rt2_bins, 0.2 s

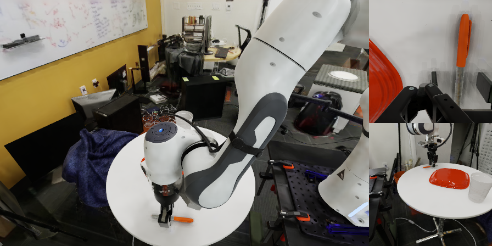R 567 177 19, -1 0 -100, -10 99 0, 55. Camera 461 462 601, 17 -79 -58, -98 -22 1

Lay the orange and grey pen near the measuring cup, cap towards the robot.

0 128 128 128 128 128 128 93
